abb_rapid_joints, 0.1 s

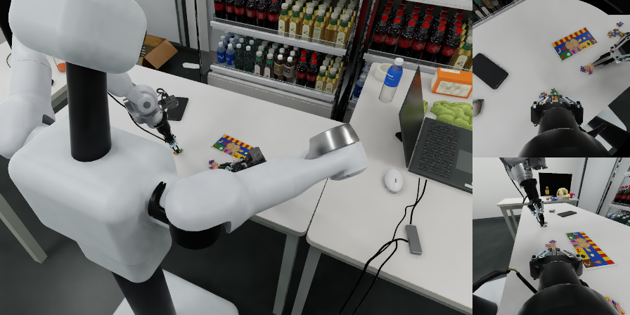R joints 26 54 -114 88 77 24 -13, 471 5 9, 21 84 -49, 97 -24 0, 10. L joints -55 -56 127 -107 -122 23 -12, 466 196 13, 21 -14 -97, -57 -82 0, 17. Camera -308 -466 978, 62 32 -71, 46 -89 0
T_ROB_R: MoveAbsJ [25.9,54.2,-113.6,87.6,76.9,23.7,-13.4], vmax, fine, tool0;
T_ROB_R: g_MoveTo 10.3;
T_ROB_L: MoveAbsJ [-54.8,-55.7,126.8,-106.5,-122.3,22.9,-12.4], vmax, fine, tool0;
T_ROB_L: g_MoveTo 17.5;

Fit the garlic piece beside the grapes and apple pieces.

T_ROB_R: g_MoveTo 9.7;
T_ROB_L: MoveAbsJ [-55.4,-55.6,126.8,-106.8,-122.5,23.2,-12.3], vmax, fine, tool0;
T_ROB_L: g_MoveTo 15.0;
